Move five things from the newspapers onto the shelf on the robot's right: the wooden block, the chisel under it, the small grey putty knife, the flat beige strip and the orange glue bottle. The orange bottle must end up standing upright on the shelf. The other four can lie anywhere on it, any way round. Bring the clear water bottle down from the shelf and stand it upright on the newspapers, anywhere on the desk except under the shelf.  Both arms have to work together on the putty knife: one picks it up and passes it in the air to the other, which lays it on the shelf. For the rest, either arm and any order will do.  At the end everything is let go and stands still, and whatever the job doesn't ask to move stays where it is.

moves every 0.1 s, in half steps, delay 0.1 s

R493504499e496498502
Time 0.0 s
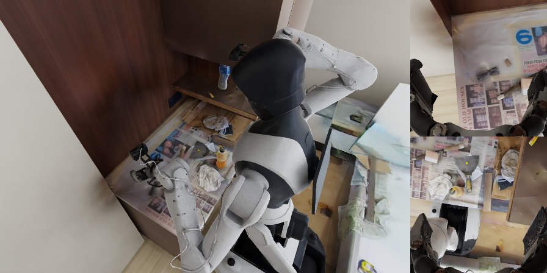C549 R539650466450585520536499593121e644618434 L432709387437557553564500577120e495719296

R477516496495496503500e490490508
R456536490489492506500e480482513
R439554485483490507500e470474521
R430566481477492508500e460470527
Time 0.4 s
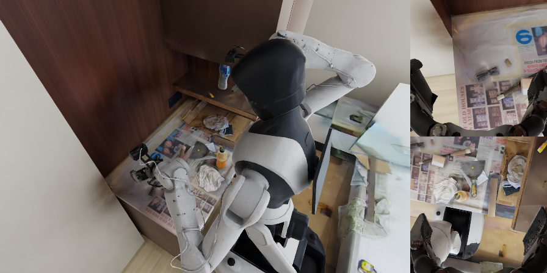C549 R532654464446583514533505594121e642616436 L432709387437557553564500577120e495719296

R427574479474494510500e453468531
R429578475470496512500e449468532
R436578476470502512500e448472533
R445574480470508512500e449476532
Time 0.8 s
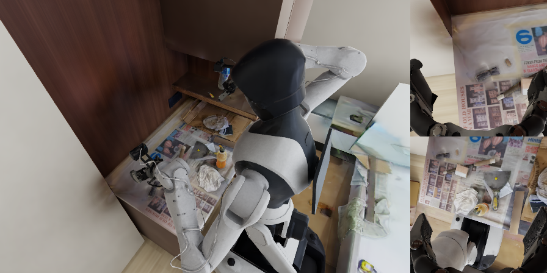C549 R516667460437577497528526593121e633610441 L432709387437557553564500577120e495719296

R456568483472510511500e451480532
R469558490476510506500e458484528
R480546493481508503500e466488521
R489530497489506501500e478494514
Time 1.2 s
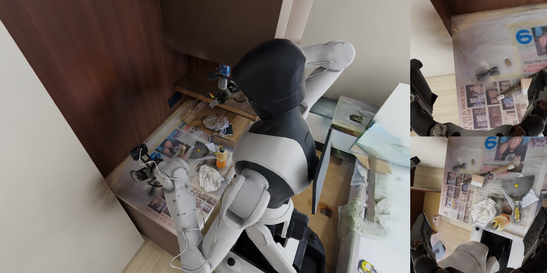C549 R508678457430571489530543585121e625607447 L432709387437557553564500577120e495719296

R497516499e492498507
R499506498
hold
hold
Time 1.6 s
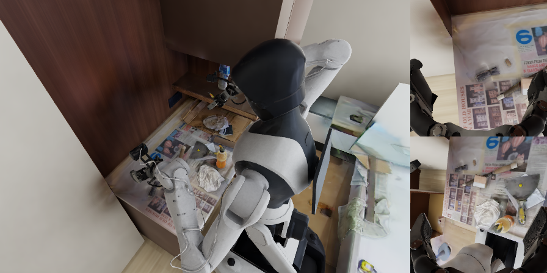C549 R506682457430570488532547582121e622606448 L432709387437557553564500577120e495719296

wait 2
R497502504498502501500e498500501
R492506518498510501500e488494500
R481514540496520502500e471488498
R473522563496532502500e454482496
R471530584498540501500e438480495
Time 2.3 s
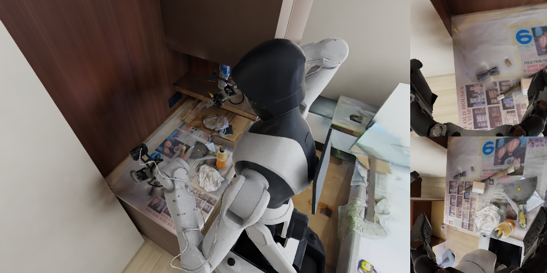C549 R503683462427568494540549578121e618604448 L432709387437557553564500577120e495719296

R476540602502546499500e425478496
R486550620507552496500e413482495
R498558633512556493500e401486495
R515562643518558490500e391492496
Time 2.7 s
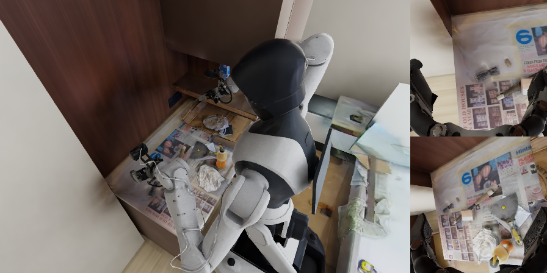C549 R500691484429568521564548560121e603601447 L432709387437557553564500577120e495719296

R534562644523558487500e385502495
R549556638529558486500e384510493
R562546628534554483500e384520493
R569536613539548480500e386528492
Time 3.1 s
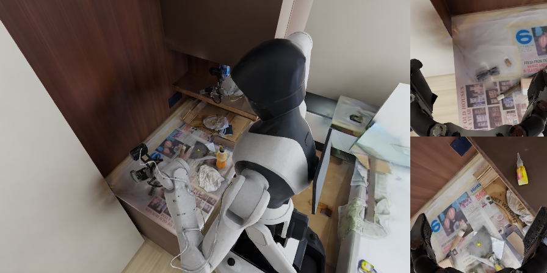C549 R508701512452564560588534535121e581601446 L432709387437557553564500577120e495719296

R572522597541544480500e392536491
R570510578540538478500e400542489
R562500559540532478500e413544487
R551494543538526481500e424544487
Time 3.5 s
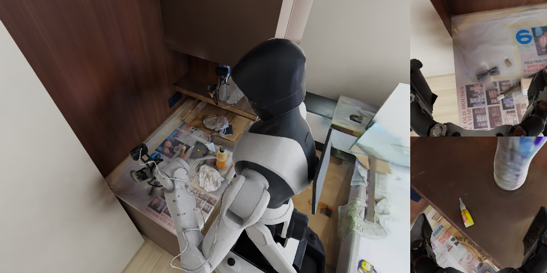C549 R521704529480549585598516514121e562607444 L432709387437557553564500577120e495719296

R541490528532518483500e436542487
R530488518526514486500e452536488
R521488509521510488500e466528492
R509494504512504493500e479518495
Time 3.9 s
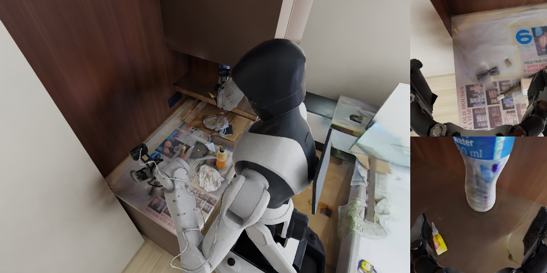C549 R531701535500527596600502500121e549615442 L432709387437557553564500577120e495719296

R502498504e492508498
hold
R499496503
R499496503
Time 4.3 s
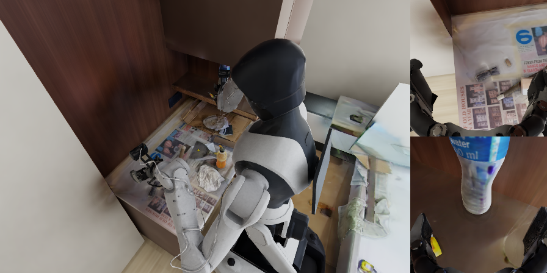C549 R532701535501524597600499499121e546617441 L432709387437557553564500577120e495719296

R498496501
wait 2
R493500538e496508523
R493500611e492524564
R509502632e493530575
R517500577e496518543
R509502520
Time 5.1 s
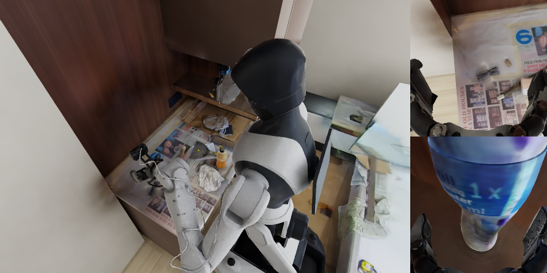C549 R531700553501523597600500499121e546621450 L432709387437557553564500577120e495719296

R500504500
R500504500
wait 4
R502500499499502498460
R500500500500502500460
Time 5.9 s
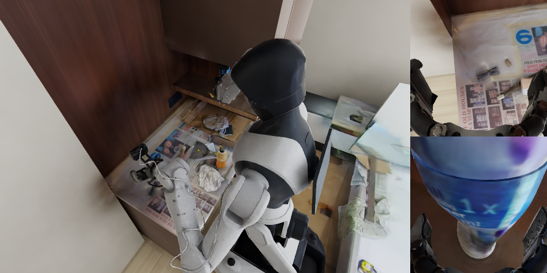C549 R532700555501524597600500499115e545622452 L432709387437557553564500577120e495719296

R497500499500500500460
R499500498500498500460
R500500500500500500462
R502500499500500500476
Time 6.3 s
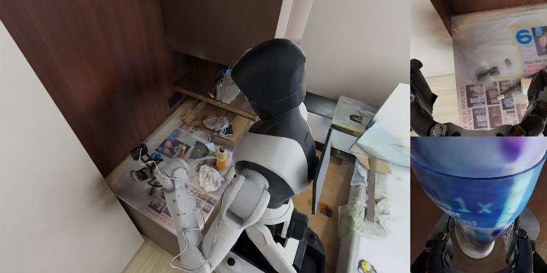C549 R531700555501524597600500499062e545622452 L432709387437557553564500577120e495719296

R500500500500500500480
R500500500500500500481
R500500500500500500481
R500490500
R500482500
R500484500
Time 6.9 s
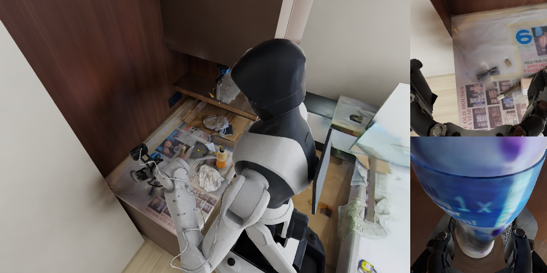C549 R532700555501524597600500499060e545621452 L432709387437557553564500577120e495719296

R501492502e510494506
Re509496509
hold
hold
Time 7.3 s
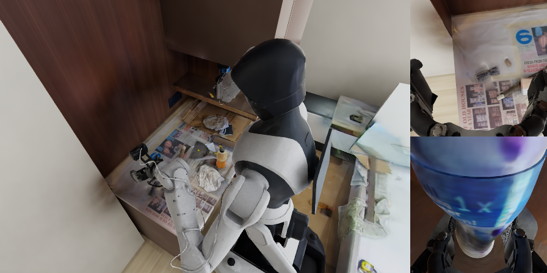C549 R532698555501524597600500499060e547620452 L432709387437557553564500577120e495719296

hold
R471500498500494500490e497502499
R392500486500478500490e485512494
R301502466499460498490e471524489
R248504436500448500490e463534486
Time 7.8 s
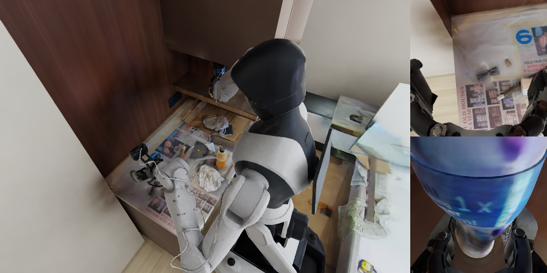C549 R517698553492524597600499509060e545621451 L432709387437557553564500577120e495719296

R246502412501448502490e463536486
R289502408499458503490e470532487
R365500433499472503490e481522490
R447500470498490501490e491510496
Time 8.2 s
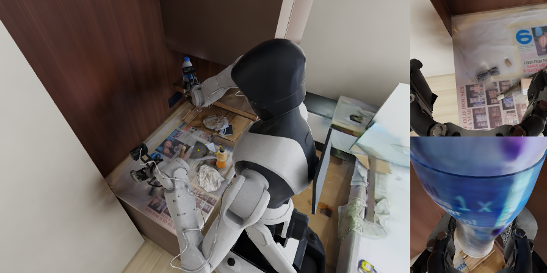C549 R472697538461523589592499540060e539627448 L432709387437557553564500577120e495719296

R490502494
hold
hold
hold
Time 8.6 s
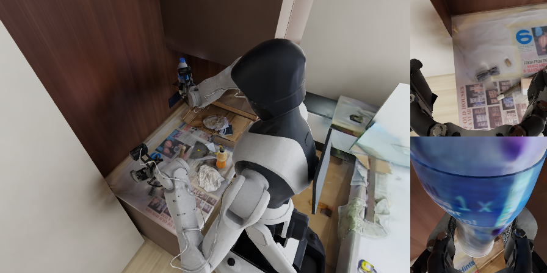C549 R468697536459524588591500542060e538629448 L432709387437557553564500577120e495719296

hold
R492514498502496499490e495510507
R474546494504486498490e486530524
R452594488503474496490e476560543
R444638476500466496490e470590558
R451668465498462496490e471612564
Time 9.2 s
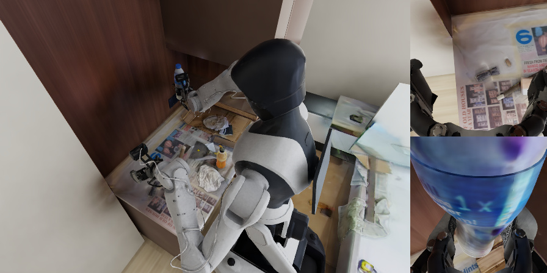C549 R462705535450522584586497552060e536634452 L432709387437557553564500577120e495719296

R469684456497462499490e479628562
R489684451496464500490e490630556
R507668450493468499490e501620543
R519634460493478499490e507596530
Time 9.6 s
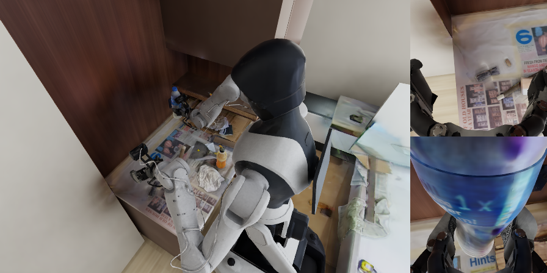C549 R453742525426522564565498576060e532659465 L432709387437557553564500577120e495719296

R518584474496488500490e508562518
R510536490e504526507
R502506499
hold
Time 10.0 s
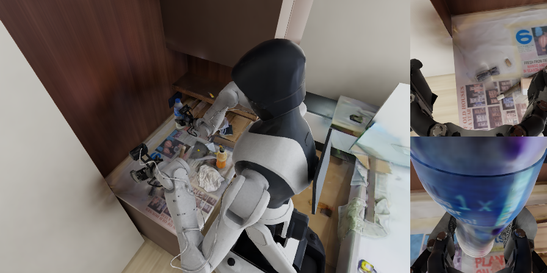C549 R455757521422524557559499581060e533671468 L432709387437557553564500577120e495719296

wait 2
R499504503
R499510503
R501512502
R503512501
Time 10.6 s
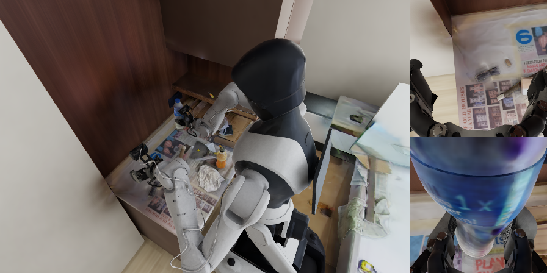C549 R455757521421523557559500581060e533672468 L432709387437557553564500577120e495719296

R503506501500498500531
R503504501500498500531
R501502502502500499524
R501502502499500498506
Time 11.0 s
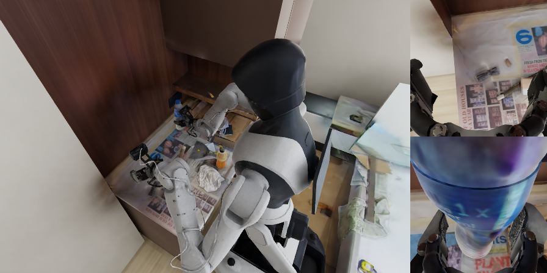C549 R455758521421523557558500581083e533673468 L432709387437557553564500577120e495719296

hold
hold
hold
R511492491
R522484486
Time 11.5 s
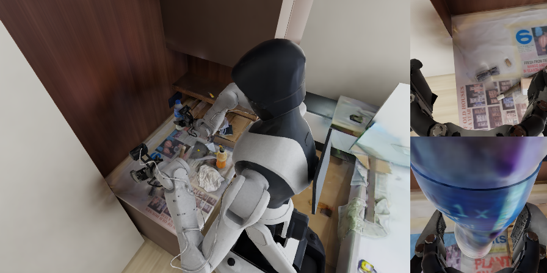C549 R455758521421524557558500581089e533672468 L432709387437557553564500577120e495719296

R536470473
R545460466
R545456461500500500474
R543458462500500500474
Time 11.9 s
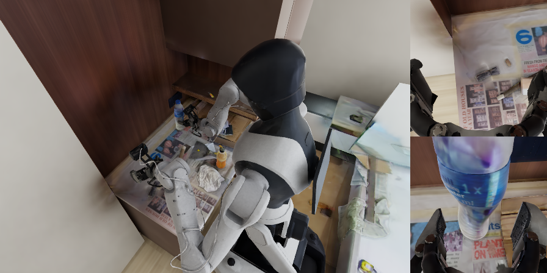C549 R463752516421524557558499581085e533664468 L432709387437557553564500577120e495719296

R525476475500500500483
R507492492
hold
hold
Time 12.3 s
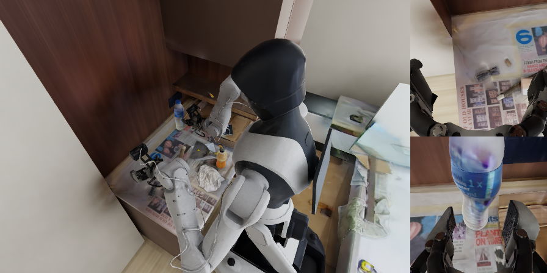C549 R468748512421523557558499581064e533658468 L432709387437557553564500577120e495719297

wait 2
L500506504497502499500e496500502
L501522518494510497500e491500509
L502544537487520493500e483498519
L508564555481528490500e473496529
L513580568474536487500e462492539
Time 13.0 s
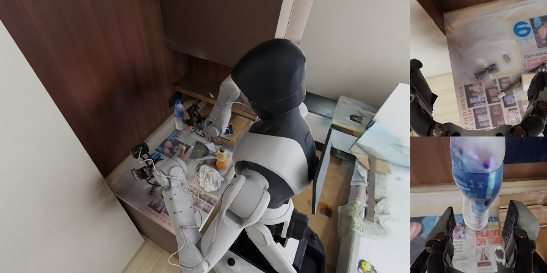C549 R468748512421523557558499581064e533658468 L433715392444563554572503570120e493719299

L520594573469544485500e457488546
L523602572465550487500e455482550
L526608563462552489500e451476552
L525610550460554490500e450470555
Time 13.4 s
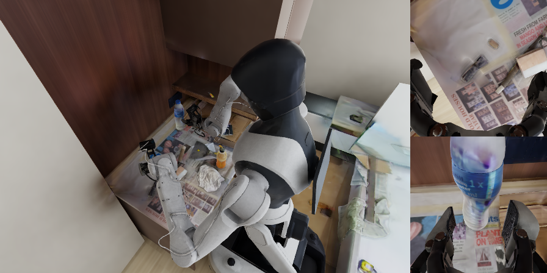C549 R468748512421523557558499581064e533658468 L437734406469579553591509540120e484716308

L521608534457556489500e450464558
L512600514457552492500e451458557
L496586493459548495500e454454553
L482574476460544494500e458450548
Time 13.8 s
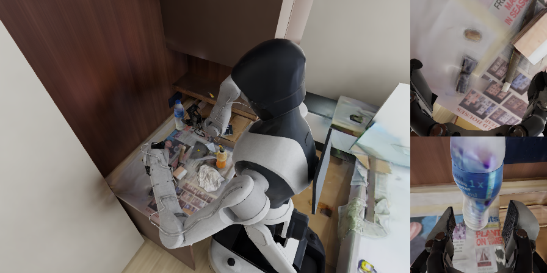C549 R468748512421523557558499581064e533658468 L441755412493594534600508499120e475709319

L468558463461536496500e463450545
L460540456466530500500e469452540
L456526453470524500500e476456531
L456514458477518499500e480462527
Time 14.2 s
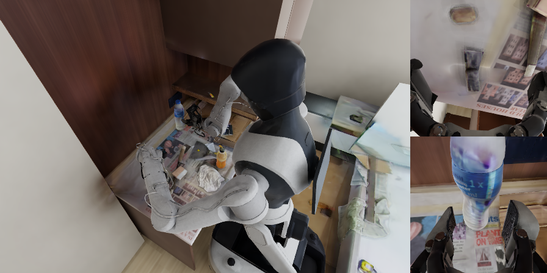C549 R468748512421523557558499581064e533658468 L436766404502599510596501472120e468699327

L463506466482512501500e486472519
L477502479489506501500e492482511
L491500491e497494504
hold
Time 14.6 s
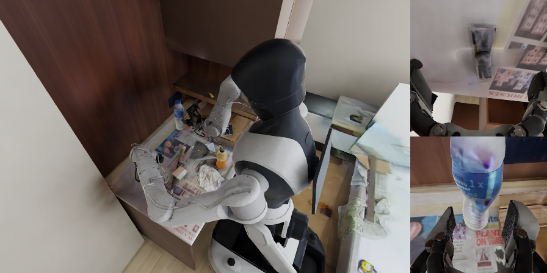C549 R468748512421523557558499581064e533658468 L430768398502600500593498464120e466694330

hold
hold
hold
L500522500500484500460
L500546500501468502460
